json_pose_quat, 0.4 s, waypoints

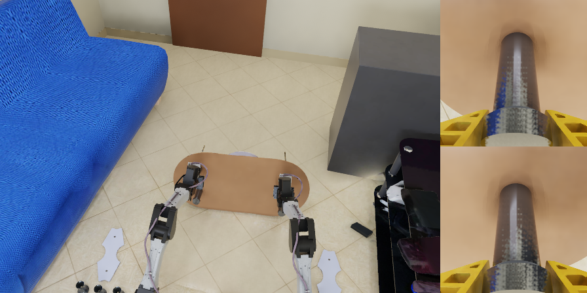R 648 -232 257, 81 -3 -59, -3 -100 1, 42. L 660 220 271, 81 0 -59, -1 -100 -1, 42. Camera -531 -46 1697, 71 8 -70, 12 -99 0
{"right": {"position": [0.648, -0.232, 0.257], "rotation": [0.012, 0.891, -0.008, 0.454], "gripper": 0.042}, "left": {"position": [0.660, 0.220, 0.271], "rotation": [0.004, -0.891, 0.005, -0.454], "gripper": 0.042}}

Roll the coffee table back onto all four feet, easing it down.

{"right": {"position": [0.610, -0.231, 0.256], "rotation": [0.010, 0.866, -0.005, 0.500], "gripper": 0.024}, "left": {"position": [0.620, 0.221, 0.269], "rotation": [-0.002, -0.864, 0.010, -0.503], "gripper": 0.024}}
